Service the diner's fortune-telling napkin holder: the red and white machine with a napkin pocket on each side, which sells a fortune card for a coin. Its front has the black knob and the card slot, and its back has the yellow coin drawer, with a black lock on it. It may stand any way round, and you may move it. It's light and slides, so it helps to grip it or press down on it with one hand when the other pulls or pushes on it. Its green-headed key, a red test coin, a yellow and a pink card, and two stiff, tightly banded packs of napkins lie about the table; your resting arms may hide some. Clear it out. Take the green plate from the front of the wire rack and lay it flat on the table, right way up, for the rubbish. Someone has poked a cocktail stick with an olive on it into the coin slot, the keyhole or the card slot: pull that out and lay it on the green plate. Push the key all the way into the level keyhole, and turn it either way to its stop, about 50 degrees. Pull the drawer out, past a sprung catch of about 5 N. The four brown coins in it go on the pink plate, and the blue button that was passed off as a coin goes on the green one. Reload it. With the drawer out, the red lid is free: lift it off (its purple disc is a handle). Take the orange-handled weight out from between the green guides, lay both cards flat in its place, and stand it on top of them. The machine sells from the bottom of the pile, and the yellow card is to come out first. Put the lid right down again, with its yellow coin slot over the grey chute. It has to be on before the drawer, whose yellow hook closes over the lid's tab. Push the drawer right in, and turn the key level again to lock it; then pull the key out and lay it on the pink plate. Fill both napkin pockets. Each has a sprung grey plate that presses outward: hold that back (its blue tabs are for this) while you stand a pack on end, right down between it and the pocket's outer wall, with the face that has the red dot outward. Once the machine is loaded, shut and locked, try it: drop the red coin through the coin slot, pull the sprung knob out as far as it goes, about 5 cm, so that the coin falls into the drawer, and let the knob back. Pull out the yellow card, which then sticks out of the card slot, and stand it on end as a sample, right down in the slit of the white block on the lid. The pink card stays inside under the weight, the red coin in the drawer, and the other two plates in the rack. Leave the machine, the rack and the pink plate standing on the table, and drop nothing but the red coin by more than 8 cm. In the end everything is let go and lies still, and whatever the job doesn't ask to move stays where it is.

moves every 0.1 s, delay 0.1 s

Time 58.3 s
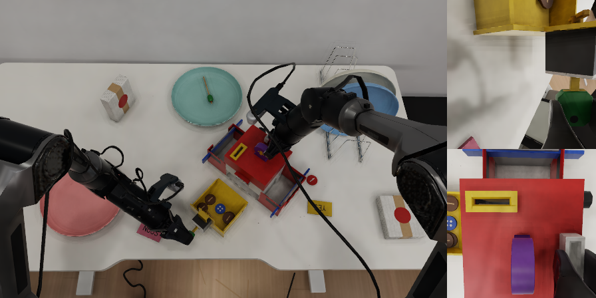C564 R532682343481597517564499577015 L485702294567564463548424456028

R501502498 L501498499
R501502498 L501498499
R501502498 L501498499
R501502498 L501498500
R501502498 L501498500
R501502498 L501498500
R501502498 L501499500
R501502498
R501502498
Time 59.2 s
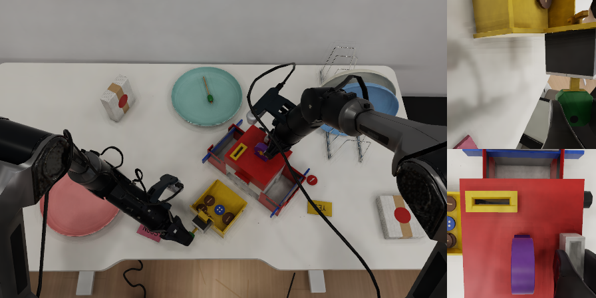C564 R532682343481597517564499577015 L486701293568564463547424456028

R501502498
R501502498
R500500499 L500500500500500501518
R500499499500500500490 L500500500500500501518
R500495500 L500500500500500501514
R500491500
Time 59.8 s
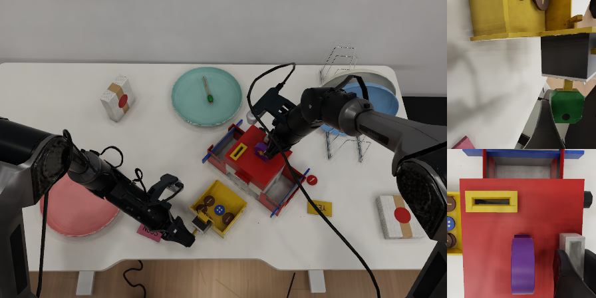C564 R532682343481597517564499577015 L486701293568563463547423456044

R500485500 L491494504
R500479500 L483486509
R499473500 L476480512
R498468500 L473478514
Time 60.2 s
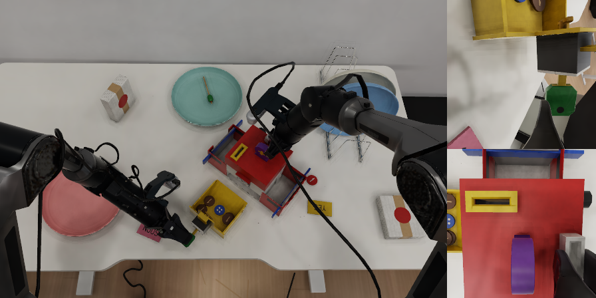C564 R533681343482597515562499578015 L482697295568563462547424456044

R498466501501502502490 L481486510
R498466502502503502490 L490493507
R497469503503503503490 L497499505
R497470504503504503490 L499500505
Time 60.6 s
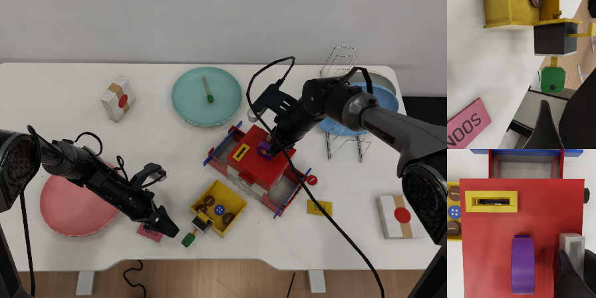C564 R533677341483598513560500580015 L477693296568563462547423457044

R496471505503504503490 L499500505
R496471506503505503490 L499500505
R497471506504505503490 L499501504
R497474505504505503490 L499501503
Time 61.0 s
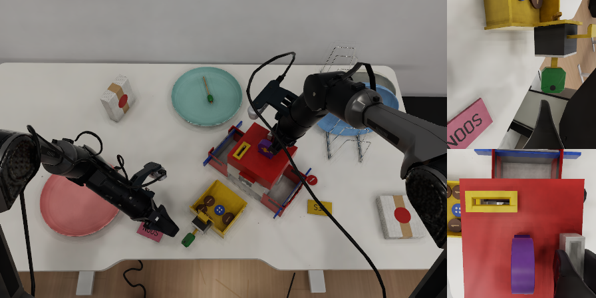C564 R533674341483598512560500580015 L477693297567563462547424456044

R496476505504505503490
R496478505503505503490
R496479505503505504490
R495480505503504504490
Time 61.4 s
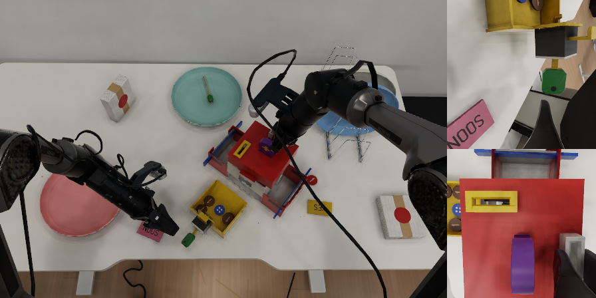C564 R533673341483598512560500580015 L477693298567564462547424456044

R496480505504504503490
R496484504503504503490
R497490502502503502490
R498496501
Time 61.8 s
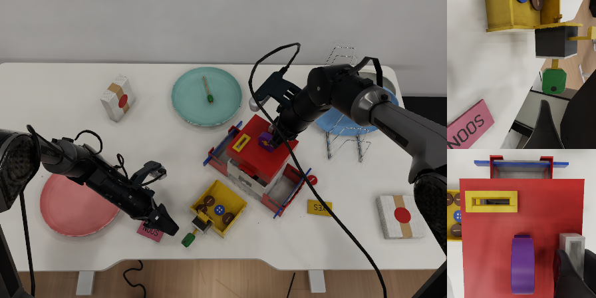C564 R533668343482597516562499578015 L477693298567564462547424456044

hold
hold
hold
R486494504502501502490
R473488509504501503490
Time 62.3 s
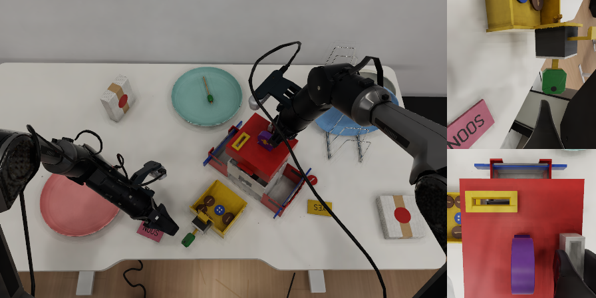C564 R532668343481597516563499578015 L477693298567564462547424456044

R474489509504501503490
R471495510503502502490
R468503512501502501490
R464506513501503501490
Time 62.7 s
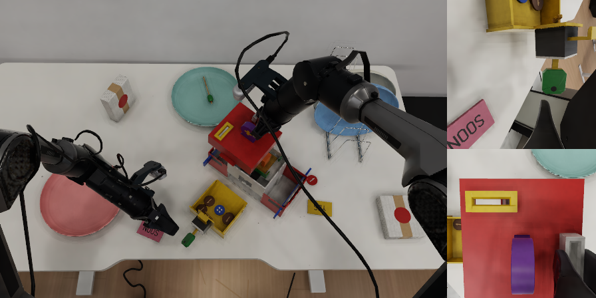C564 R522663346477595521564498577015 L477693298567564462547424456044

R463506513
R462506513501503501490
R463506514501503501490
R463506514501503501490
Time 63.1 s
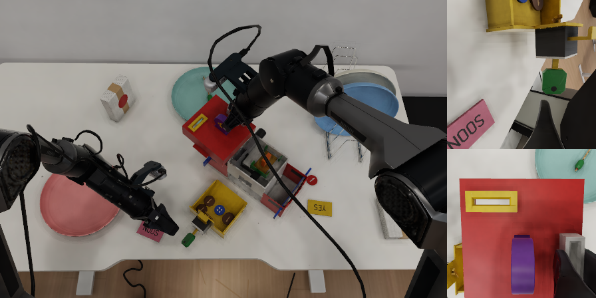C564 R508663350475594524567499575015 L477693298567564462547424456044

R463506514501503500490
R464506514501503500490
R464511513
R465517514500502499490
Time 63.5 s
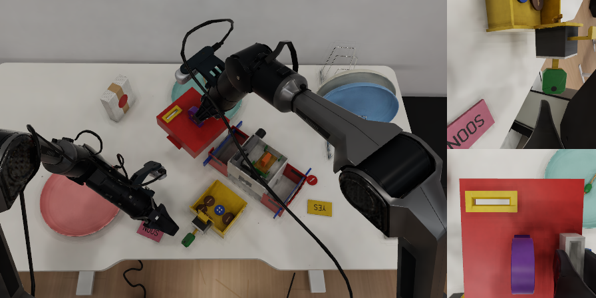C564 R494663354474593526569499572015 L477693298567564462547424456044

R476517510
R483527508498502498490
R486535507497502497490
R490530507498501497490
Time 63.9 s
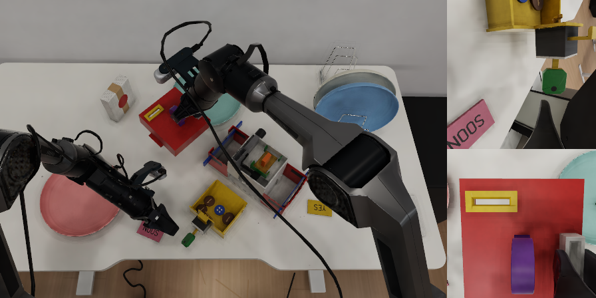C564 R484670357475594525571500571015 L477693298567564462547424456044

R496536504497500496490
R499540503497500495490
R501543503497500495490
R502546503497500495490
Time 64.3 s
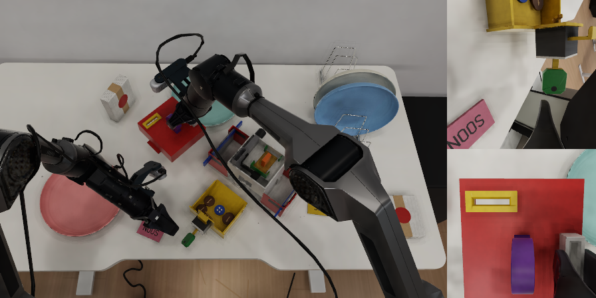C564 R483681358479595521571501570015 L477693298567564462547424456044

R502545503497500495490
R502540504498500497490
R502526505
R502521505
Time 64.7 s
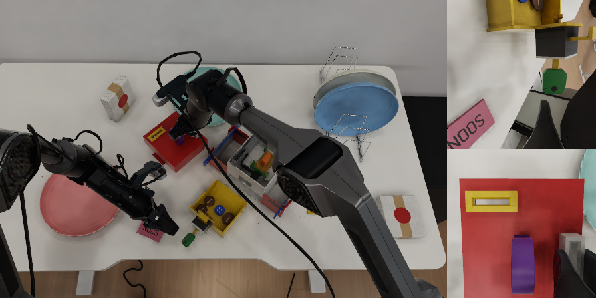C564 R484693357483597516571501570015 L477693298567564462547424456044

R501519506
R501519507
R502520505
R503520504
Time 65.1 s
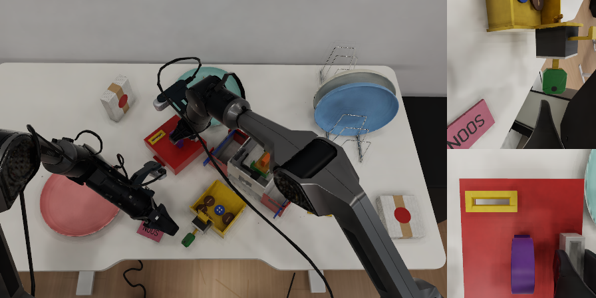C564 R483697357482597517571501570015 L477693298567564462547424456044

R504517503
R504516503
R504516503
R504517503
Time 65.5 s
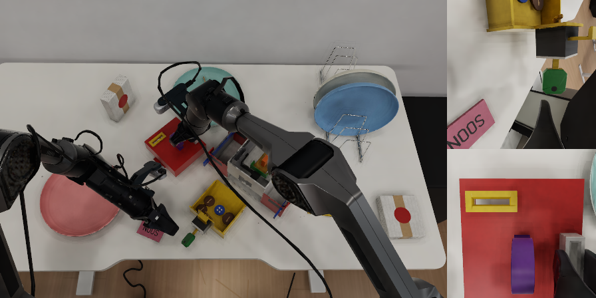C564 R483700358482597517571501570015 L477693298567564462547424456044

R504517502
R504514502
R504511502
R505509502
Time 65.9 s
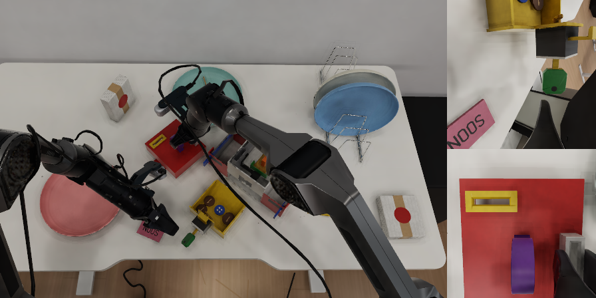C564 R483703358482597517571501570015 L477693298567564462547424456044

R505508502
R505508502
R504508502
R503507502
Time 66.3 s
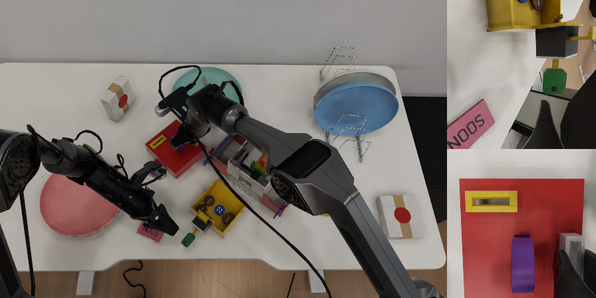C564 R483703358482597517571501570015 L477693298567564462547424456044

R503505501
R503503501
R502501501
R502501501
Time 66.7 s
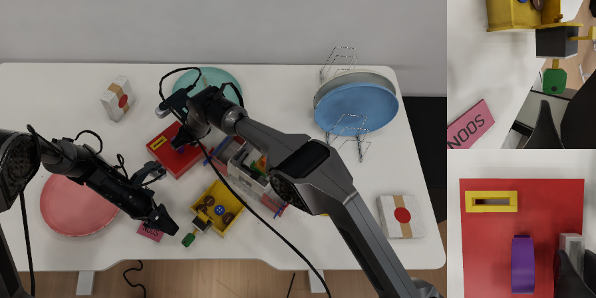C564 R483704358482597518571501570015 L477693298567564462547424456044

R502500501
hold
hold
hold
hold
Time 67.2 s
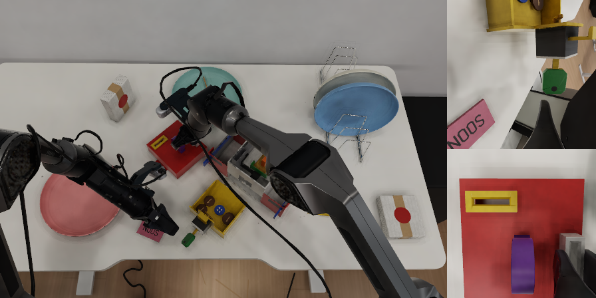C564 R483705358482597518571500570015 L477693298567564462547424456044

hold
R500500499500500499522
R500500499500500499522
R500500499500500499516
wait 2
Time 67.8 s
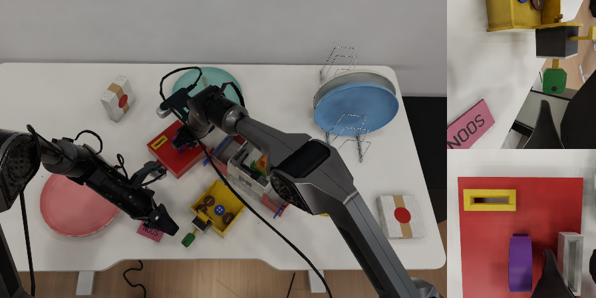C564 R484705358483597518571499571035 L477693298567564462547424456044

hold
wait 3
R501486499
R503471498
R503464498
